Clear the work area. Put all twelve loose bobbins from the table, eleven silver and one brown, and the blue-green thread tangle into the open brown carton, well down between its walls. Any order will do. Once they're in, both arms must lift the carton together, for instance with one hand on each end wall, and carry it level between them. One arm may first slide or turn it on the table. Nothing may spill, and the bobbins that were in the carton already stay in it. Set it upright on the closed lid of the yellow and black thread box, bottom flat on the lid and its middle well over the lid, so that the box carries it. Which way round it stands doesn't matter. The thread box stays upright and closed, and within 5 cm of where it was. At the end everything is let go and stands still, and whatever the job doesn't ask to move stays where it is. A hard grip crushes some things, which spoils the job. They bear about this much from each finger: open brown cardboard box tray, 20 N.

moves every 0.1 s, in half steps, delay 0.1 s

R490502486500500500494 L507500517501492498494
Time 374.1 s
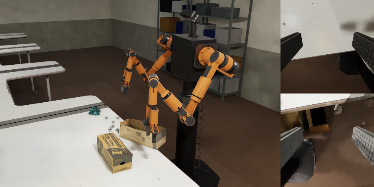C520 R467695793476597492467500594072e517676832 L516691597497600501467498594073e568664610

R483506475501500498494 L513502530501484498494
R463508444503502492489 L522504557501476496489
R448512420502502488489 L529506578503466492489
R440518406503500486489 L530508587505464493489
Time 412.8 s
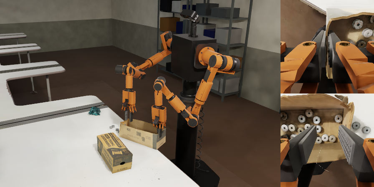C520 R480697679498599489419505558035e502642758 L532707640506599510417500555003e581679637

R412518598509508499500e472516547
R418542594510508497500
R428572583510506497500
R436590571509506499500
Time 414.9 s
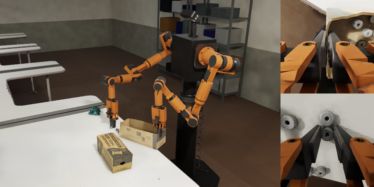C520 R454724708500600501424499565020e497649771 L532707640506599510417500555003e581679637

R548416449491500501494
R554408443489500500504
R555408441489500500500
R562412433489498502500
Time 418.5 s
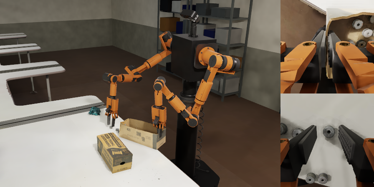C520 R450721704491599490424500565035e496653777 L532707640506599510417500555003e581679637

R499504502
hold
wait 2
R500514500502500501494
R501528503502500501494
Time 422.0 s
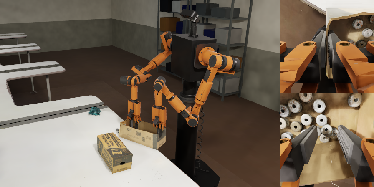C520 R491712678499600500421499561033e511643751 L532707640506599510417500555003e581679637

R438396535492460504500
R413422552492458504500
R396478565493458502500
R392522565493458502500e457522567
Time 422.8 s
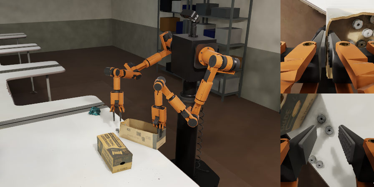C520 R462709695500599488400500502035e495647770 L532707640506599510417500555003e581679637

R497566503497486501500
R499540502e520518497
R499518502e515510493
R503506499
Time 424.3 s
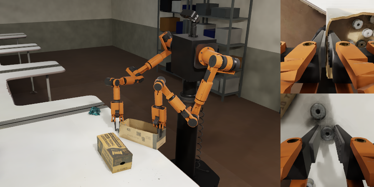C520 R462725696501599486400500493020e500654773 L532707640506599510417500555003e581679637

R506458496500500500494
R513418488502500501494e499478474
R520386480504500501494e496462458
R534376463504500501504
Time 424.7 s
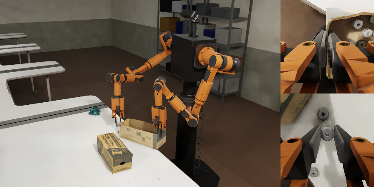C520 R464714695501599488400500493020e499650770 L532707640506599510417500555003e581679637

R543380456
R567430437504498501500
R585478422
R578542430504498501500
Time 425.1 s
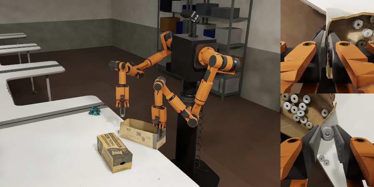C520 R475694683499600490400499493020e501641759 L532707640506599510417500555003e581679637

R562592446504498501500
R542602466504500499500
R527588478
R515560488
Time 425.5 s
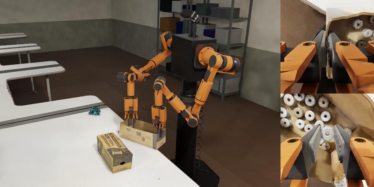C520 R487711673499600493400499493020e511643751 L532707640506599510417500555003e581679637

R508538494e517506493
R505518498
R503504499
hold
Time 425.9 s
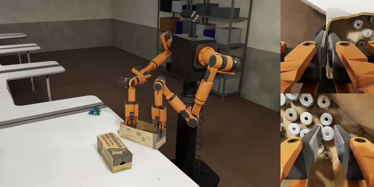C520 R487718672499600493400498493020e514645750 L532707640506599510417500555003e581679637

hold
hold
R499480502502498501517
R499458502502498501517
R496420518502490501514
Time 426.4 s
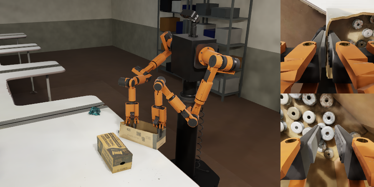C520 R488716673499600494400499492027e513644751 L532707640506599510417500555003e581679637

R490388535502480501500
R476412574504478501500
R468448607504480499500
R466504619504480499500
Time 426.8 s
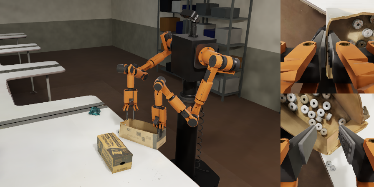C520 R485696683499600495402498478035e506643756 L532707640506599510417500555003e581679637

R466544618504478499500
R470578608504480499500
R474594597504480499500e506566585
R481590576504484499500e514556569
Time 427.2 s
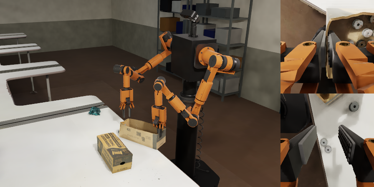C520 R478707707499600499407499462035e501655773 L532707640506599510417500555003e581679637

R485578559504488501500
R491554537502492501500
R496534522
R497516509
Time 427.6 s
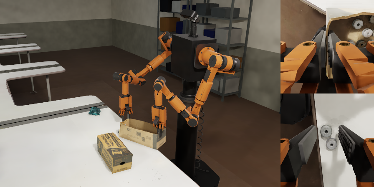C520 R476721718500600501411500455035e503663784 L532707640506599510417500555003e581679637

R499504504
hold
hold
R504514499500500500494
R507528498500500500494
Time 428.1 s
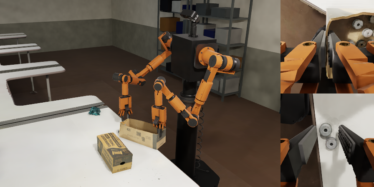C520 R475722718499600501411499455035e503664785 L532707640506599510417500555003e581679637

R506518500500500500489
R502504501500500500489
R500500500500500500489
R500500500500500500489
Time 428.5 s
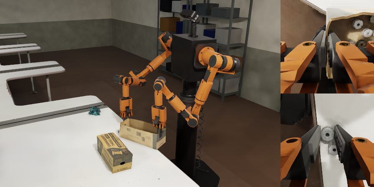C520 R477726718500600501411500455021e505665786 L532707640506599510417500555003e581679637

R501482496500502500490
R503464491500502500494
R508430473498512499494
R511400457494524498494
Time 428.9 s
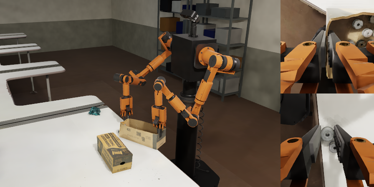C520 R478721717500600501410500457020e504663783 L532707640506599510417500555003e581679637

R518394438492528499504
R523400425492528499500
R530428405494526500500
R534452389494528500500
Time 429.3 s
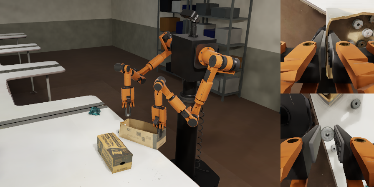C520 R481700703500600495403499477020e504655770 L532707640506599510417500555003e581679637

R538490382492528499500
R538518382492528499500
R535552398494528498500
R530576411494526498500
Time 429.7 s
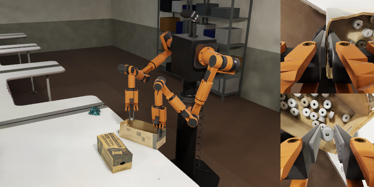C520 R489700679500600490400500500020e511648755 L532707640506599510417500555003e581679637

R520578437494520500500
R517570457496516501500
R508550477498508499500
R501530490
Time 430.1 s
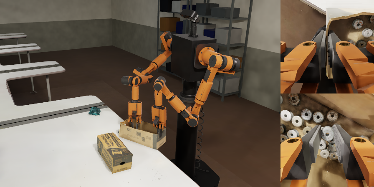C520 R493715667498599487401500514020e516647751 L532707640506599510417500555003e581679637

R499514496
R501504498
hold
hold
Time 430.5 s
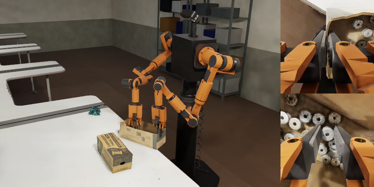C520 R493718666499599487401500514020e515647751 L532707640506599510417500555003e581679637

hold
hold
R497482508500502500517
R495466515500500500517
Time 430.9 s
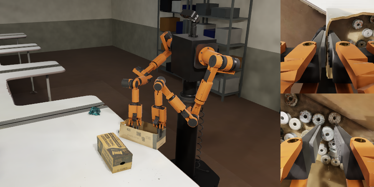C520 R493717666498599487401500514021e514646751 L532707640506599510417500555003e581679637

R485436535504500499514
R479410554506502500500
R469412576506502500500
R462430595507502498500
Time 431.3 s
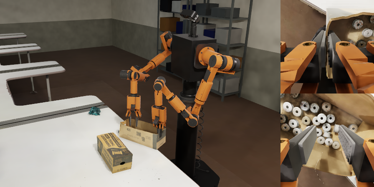C520 R490703675498599490401500515035e509646755 L532707640506599510417500555003e581679637

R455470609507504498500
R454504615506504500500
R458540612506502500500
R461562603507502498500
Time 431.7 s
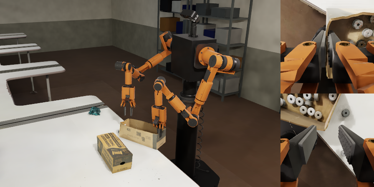C520 R480697697498600494401499517035e501650767 L532707640506599510417500555003e581679637

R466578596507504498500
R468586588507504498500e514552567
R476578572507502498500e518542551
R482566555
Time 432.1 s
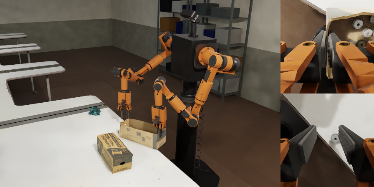C520 R474714716500600499402500518035e501660782 L532707640506599510417500555003e581679637

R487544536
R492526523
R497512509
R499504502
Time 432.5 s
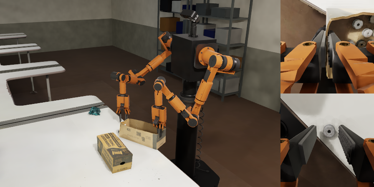C520 R471722723500600500402500519035e502664788 L532707640506599510417500555003e581679637

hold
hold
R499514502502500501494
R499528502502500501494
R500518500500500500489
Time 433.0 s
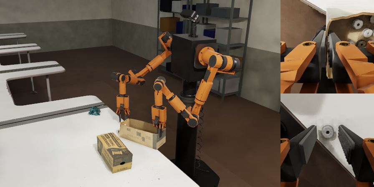C520 R471723723499600500402499519032e502664788 L532707640506599510417500555003e581679637

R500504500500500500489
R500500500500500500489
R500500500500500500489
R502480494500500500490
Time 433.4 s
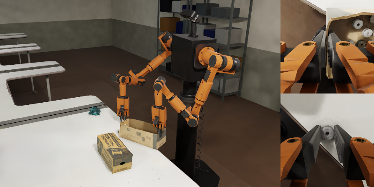C520 R471725723500600501402500519020e503665788 L532707640506599510417500555003e581679637

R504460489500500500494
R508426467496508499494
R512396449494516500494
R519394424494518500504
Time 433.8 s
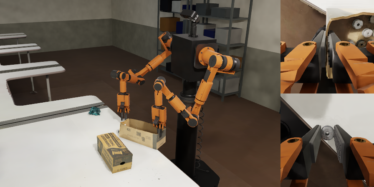C520 R473715719500600500403500523020e502661783 L532707640506599510417500555003e581679637

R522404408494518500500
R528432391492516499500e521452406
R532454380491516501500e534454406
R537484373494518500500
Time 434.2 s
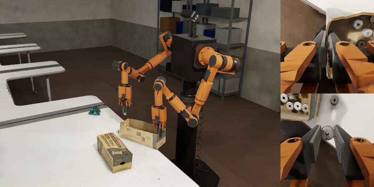C520 R477697699500600494407502537020e503651766 L532707640506599510417500555003e581679637

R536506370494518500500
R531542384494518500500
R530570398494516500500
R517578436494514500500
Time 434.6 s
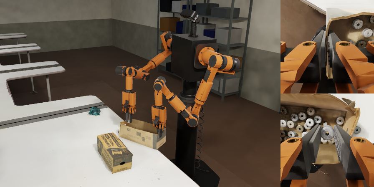C520 R484702673498599489413504549020e511643751 L532707640506599510417500555003e581679637

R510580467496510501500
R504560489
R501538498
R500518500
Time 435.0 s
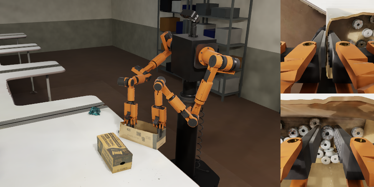C520 R486717667498599487416505554020e513643750 L532707640506599510417500555003e581679637

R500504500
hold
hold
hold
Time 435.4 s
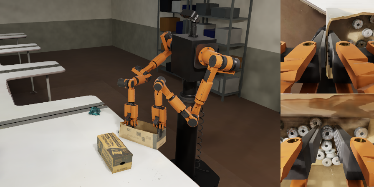C520 R486718667498599487416506554020e514644750 L532707640506599510417500555003e581679637

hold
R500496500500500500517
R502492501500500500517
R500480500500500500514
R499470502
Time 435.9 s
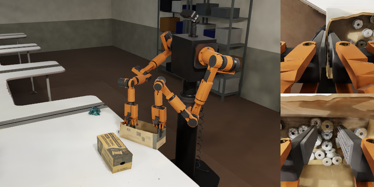C520 R486717667498599487416505554034e513644750 L532707640506599510417500555003e581679637

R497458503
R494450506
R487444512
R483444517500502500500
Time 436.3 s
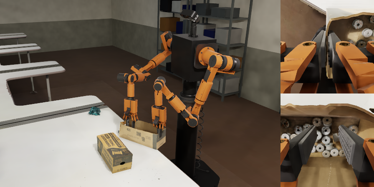C520 R485708668498599487416505554035e511642750 L532707640506599510417500555003e581679637

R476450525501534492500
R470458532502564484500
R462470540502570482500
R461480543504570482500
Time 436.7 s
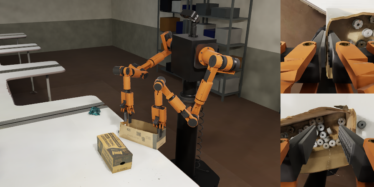C520 R480698673502599488438511578035e506639752 L532707640506599510417500555003e581679637

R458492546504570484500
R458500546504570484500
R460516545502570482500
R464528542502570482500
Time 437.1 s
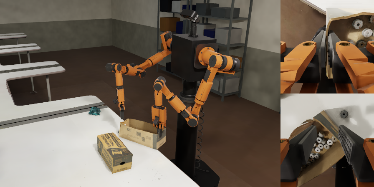C520 R471696682507599487488514598035e502639756 L532707640506599510417500555003e581679637

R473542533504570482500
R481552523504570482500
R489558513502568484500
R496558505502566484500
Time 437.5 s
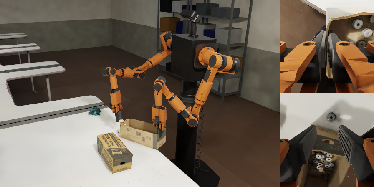C520 R466705689513598484542510590035e502643760 L532707640506599510417500555003e581679637

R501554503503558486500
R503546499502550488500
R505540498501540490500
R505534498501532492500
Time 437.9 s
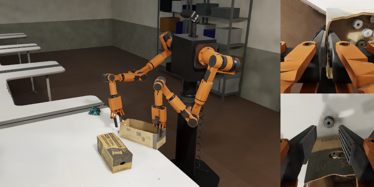C520 R466715689514597479576503565035e505648762 L532707640506599510417500555003e581679637

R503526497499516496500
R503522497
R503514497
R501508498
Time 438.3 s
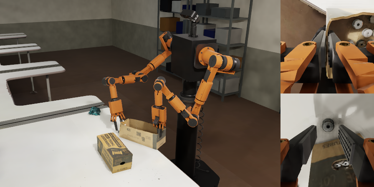C520 R466720688515596477582501557035e506650763 L532707640506599510417500555003e581679637

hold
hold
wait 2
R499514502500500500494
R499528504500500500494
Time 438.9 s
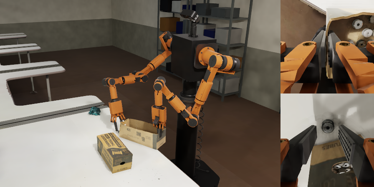C520 R466722688515596477582501557035e507650763 L532707640506599510417500555003e581679637

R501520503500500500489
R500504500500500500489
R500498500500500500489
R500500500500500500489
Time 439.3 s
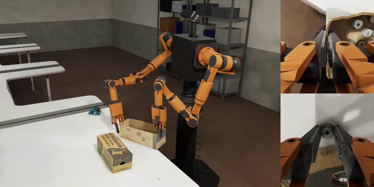C520 R467725689515596477582500557021e507651763 L532707640506599510417500555003e581679637

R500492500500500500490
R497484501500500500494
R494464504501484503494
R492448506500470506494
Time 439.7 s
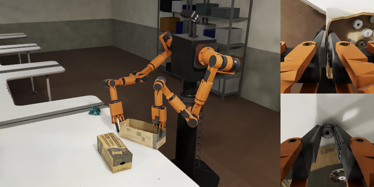C520 R467723689516596478581500559020e506650763 L532707640506599510417500555003e581679637

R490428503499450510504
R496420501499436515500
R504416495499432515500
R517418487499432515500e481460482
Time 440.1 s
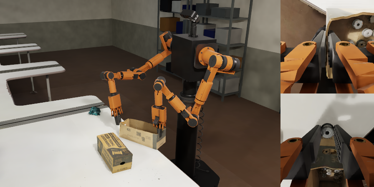C520 R466708690515597484551506586020e502644760 L532707640506599510417500555003e581679637

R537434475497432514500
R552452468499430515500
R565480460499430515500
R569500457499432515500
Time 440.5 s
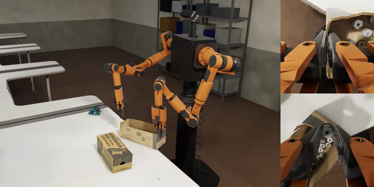C520 R473695684511599490500510599020e502638755 L532707640506599510417500555003e581679637

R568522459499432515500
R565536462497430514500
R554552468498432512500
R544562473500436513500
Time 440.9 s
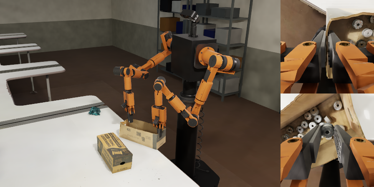C520 R487701676505600493448508585020e509640751 L532707640506599510417500555003e581679637

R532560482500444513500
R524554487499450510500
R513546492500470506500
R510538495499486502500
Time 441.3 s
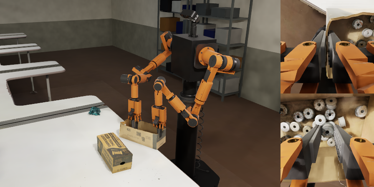C520 R493713672499600494419503558020e514645750 L532707640506599510417500555003e581679637

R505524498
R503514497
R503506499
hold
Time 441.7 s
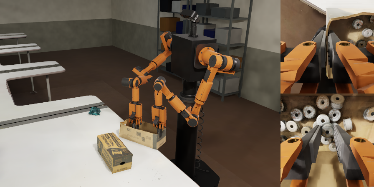C520 R494717672499600493416503555020e514646751 L532707640506599510417500555003e581679637

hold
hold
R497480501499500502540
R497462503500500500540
